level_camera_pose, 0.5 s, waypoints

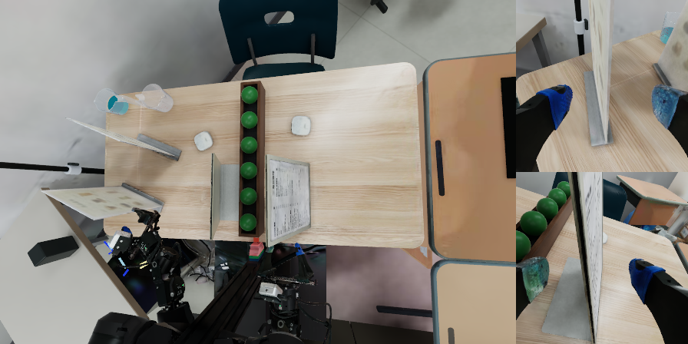R -77 635 -158, -4 11 99, 95 -30 8, 66. L -559 646 -107, -81 25 53, 53 -4 85, 66. Camera 850, -22 97 5, 97 22 0
R481659210496511599595470508066 L360661223419525553553496585066

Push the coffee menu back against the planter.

R493667209473517595588466532045 L360661223419525553553496585067
